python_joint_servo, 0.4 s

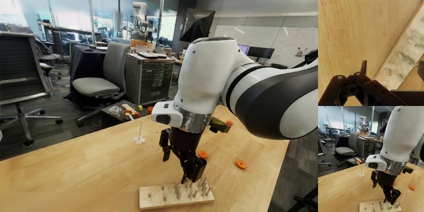R joints 0 39 34 -110 -33 140 -34, 527 334 69, 1 1 -100, -100 5 -1, 79. Camera 380 560 399, 67 -60 -45, -61 -78 12
arm.servo_j([-0.007, 0.682, 0.592, -1.919, -0.584, 2.447, -0.602])
arm.gripper.move(0.079)

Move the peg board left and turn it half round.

arm.servo_j([0.018, 0.563, 0.596, -1.995, -0.492, 2.422, -0.275])
arm.gripper.move(0.078)
